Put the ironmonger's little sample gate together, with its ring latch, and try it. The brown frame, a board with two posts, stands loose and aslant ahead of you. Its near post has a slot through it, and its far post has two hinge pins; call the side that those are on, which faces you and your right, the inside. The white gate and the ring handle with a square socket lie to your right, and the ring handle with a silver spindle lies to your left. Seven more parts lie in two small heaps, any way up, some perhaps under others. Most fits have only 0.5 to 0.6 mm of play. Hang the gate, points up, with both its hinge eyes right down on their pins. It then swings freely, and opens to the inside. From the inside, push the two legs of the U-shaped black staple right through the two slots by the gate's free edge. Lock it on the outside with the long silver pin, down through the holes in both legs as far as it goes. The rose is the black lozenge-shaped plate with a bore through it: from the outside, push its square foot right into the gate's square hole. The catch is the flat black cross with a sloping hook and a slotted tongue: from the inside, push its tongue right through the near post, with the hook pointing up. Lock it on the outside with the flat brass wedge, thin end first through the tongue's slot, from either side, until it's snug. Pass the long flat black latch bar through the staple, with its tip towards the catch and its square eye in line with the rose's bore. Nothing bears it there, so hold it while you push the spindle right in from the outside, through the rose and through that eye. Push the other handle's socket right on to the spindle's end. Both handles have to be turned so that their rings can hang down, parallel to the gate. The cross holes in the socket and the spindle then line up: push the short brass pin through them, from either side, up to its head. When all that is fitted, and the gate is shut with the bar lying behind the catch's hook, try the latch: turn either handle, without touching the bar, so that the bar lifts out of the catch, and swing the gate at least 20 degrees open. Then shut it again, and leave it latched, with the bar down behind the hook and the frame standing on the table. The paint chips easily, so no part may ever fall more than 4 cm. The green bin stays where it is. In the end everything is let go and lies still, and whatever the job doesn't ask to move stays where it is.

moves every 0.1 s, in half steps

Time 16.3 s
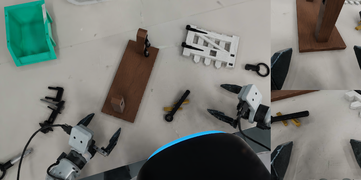C574 R562661291424545546556510582083e589625227 L484658275550531581586485452082e470631192

L493488502498498501500
L485476502494498505500
L458474506486494510500
L434480511478488516500
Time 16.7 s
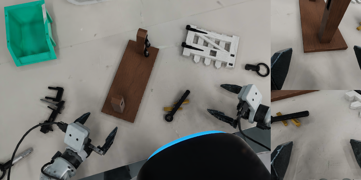C574 R562661291424545546556510582083e589625227 L480655275548538579588486454082e466629194

L409488516468484524500
L395492516462480528500
L387496516458478529500
L383498513458476529500
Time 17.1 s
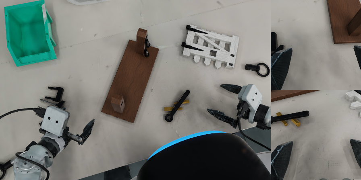C574 R562661291424545546556510582083e589625227 L463653279533561572593493463082e454624202

L390500511461476526500
L398500507464478523500
L417502504471482519500
L430504502477484514500
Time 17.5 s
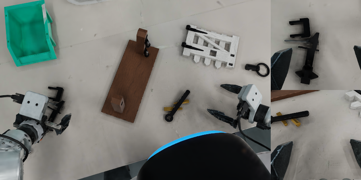C574 R562661291424545546556510582083e589625227 L448653280518577561596500473082e446617212

L456502499487488509500
L473498500494492505500
L483494501499494504500
L484490506501496504500
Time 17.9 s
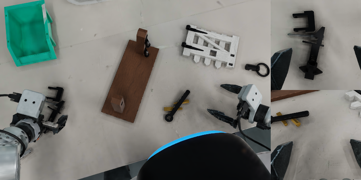C574 R562661291424545546556510582083e589625227 L446654279516581557597499475082e445615214

L484488506501496504500
L484488506
L487492502
L491494503
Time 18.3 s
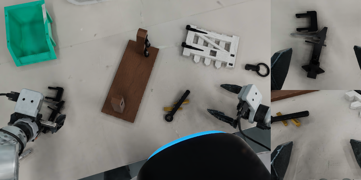C574 R562661291424545546556510582083e589625227 L445653279515581557597500476082e444615214

L493494504
L495496503
hold
hold
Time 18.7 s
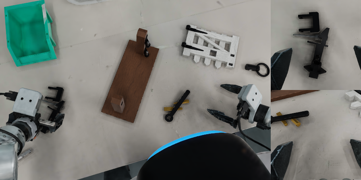C574 R562661291424545546556510582083e589625227 L444653280514581557597501476082e444614214

hold
hold
L496504493496508501481
L493508488491516503481
L489516480484526504471
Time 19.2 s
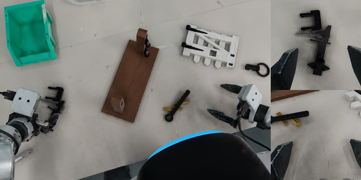C574 R562661291424545546556510582083e589625227 L442653279515583554596502471060e443612214

L493522475480530502480
L495518482487522502490
L499522489491516502484
L502522494494512500484
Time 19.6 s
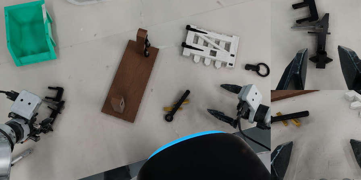C574 R562661291424545546556510582083e589625227 L441656276520586546591501459035e442608214

L499522496491510502492
L499516496494506500500
L501516496
L504516499
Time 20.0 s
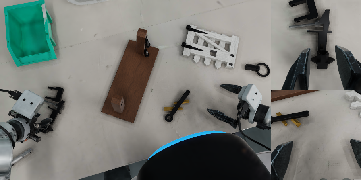C574 R562661291424545546556510582083e589625227 L441658276521588543590501455031e442608216

L506520502
L505516504
L504510501
L504506501
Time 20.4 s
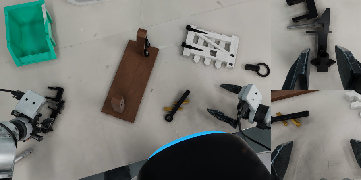C574 R562661291424545546556510582083e589625227 L441659276521588543590500456031e442609216

L504506499
L504506499
L504504499
L502504499
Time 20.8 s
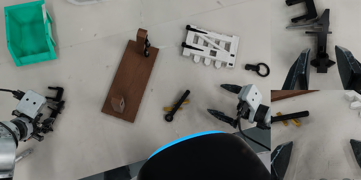C574 R562661291424545546556510582083e589625227 L442660277521588543589500455031e442609216

hold
hold
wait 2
L504516507501500498500
L506532514503502497500
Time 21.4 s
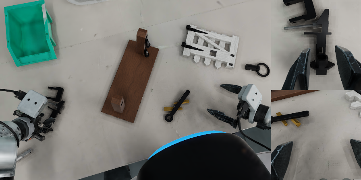C574 R562661291424545546556510582083e589625227 L442662277523587543589499455031e442610217

L506536516
L504530514
L503522511
L503518509
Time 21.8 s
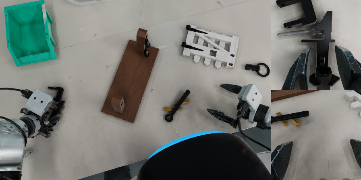C574 R562661291424545546556510582083e589625227 L444667280523587544589499455031e444614219

L500510506
L501506504
hold
hold
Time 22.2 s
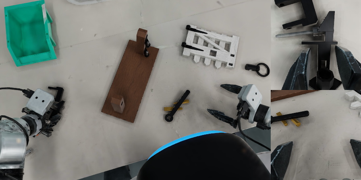C574 R562661291424545546556510582083e589625227 L444668280523587544589499455031e444615220

L502500501500500500470
L502500501500500500470
L502500501501500498484
L502500501501500498485
L502500501500500500485
hold
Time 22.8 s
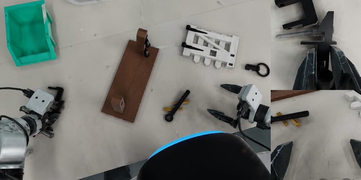C574 R562661291424545546556510582083e589625227 L444668280523587544589499455016e444615220

L502494501
L500490500
L500480500
L498472501
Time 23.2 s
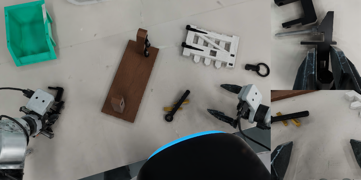C574 R562661291424545546556510582083e589625227 L444667280522588543589499455016e444614220

L497464503
L499464504
L499474504
L499484504
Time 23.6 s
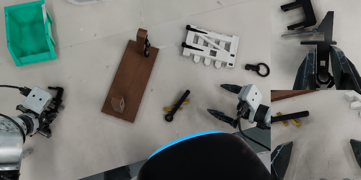C574 R562661291424545546556510582083e589625227 L444663280523588543589499455016e443612219

L497490503
L497490503
L497490503
L497490503
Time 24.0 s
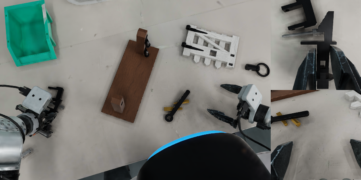C574 R562661291424545546556510582083e589625227 L443663280522587543589499455016e443612219

L497494503
L499496504
hold
hold
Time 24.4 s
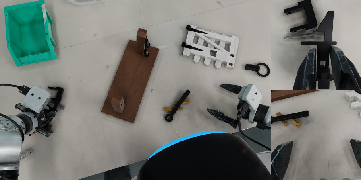C574 R562661291424545546556510582083e589625227 L443662280522587544589500455016e443612220

hold
hold
R490484499497498503483 L499480498
R478466497494494506483 L499460498
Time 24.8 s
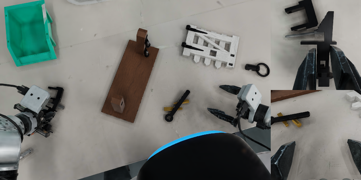C574 R561660291423545545555511583071e590624227 L443660280522587543589500455016e442610220

R459434498490490514473 L502422501
R447412496488486519481 L506396502
R439404494485486523473 L520376502504504499490
R440406492483486522481 L533372502509508498490
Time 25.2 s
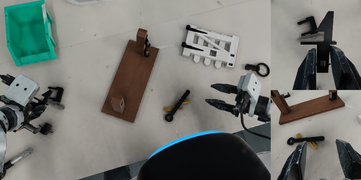C574 R552645291415540536546522586036e594621230 L444641281522586546588503453016e440602221

R447426494486488519482 L565396507520518504490
R453442496490490514490 L586422512529526509490
R462470501493496508495 L606448517538534512490
R467488505496498505500 L607460520543536515490
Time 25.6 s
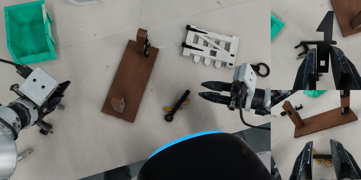C574 R544637291411535529540529587023e596619234 L460626285527578557578516440016e440600223

R480500502 L606474522545536518490
R492502500 L606482522547536518490e505530537
L604492521545536518490e509524534
L609500519543540517490
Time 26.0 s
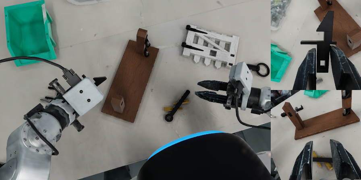C574 R543637291411535529540530587023e595620235 L478622290533562571559545433016e441604229

L615502520545542518490
L615506520543542515490
L621516514539542510490
L626536505532544505490e529436590
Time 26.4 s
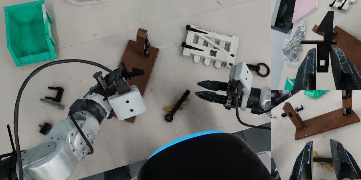C574 R543637291411534529539530587023e595620235 L499616297546541579535574442016e442590236

L612554503529538513490
L606556503530536518490
L601540518540534519490
L595528531547530518490
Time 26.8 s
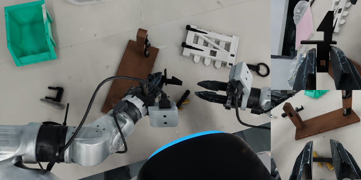C574 R543637291411534529539530587023e595620235 L520624298562531572514586451016e451593255

L573546528540522514490
L552562522530516511490
L525566514517508505490
L513560506510504503490
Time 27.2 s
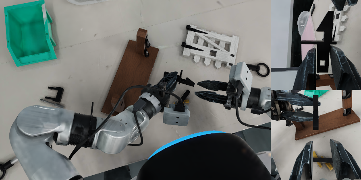C574 R543637291411534529539530587023e595620235 L529634302566524571506593463016e460601263

L504546501506502500490
L507536498506504500490
L509518497504504499490
L510506495504504499490
